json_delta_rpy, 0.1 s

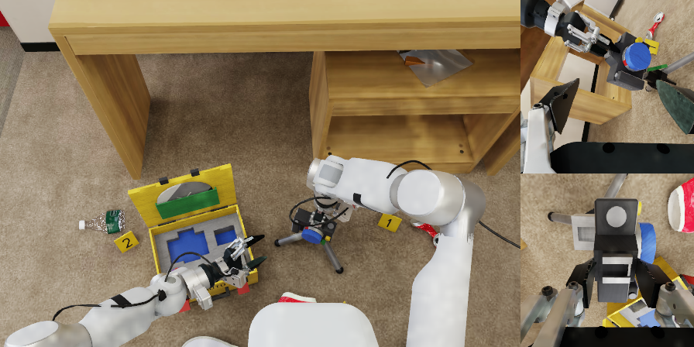R 519 -101 283, 2 5 -100, -91 41 0, 40. L 422 58 318, 52 -83 -20, -44 -6 -89, 82. Camera -8 50 1581, 47 1 -88, 0 -100 -1

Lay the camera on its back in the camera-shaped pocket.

{"right": {"grip": 0.16}, "left": {"grip": 0.83}}
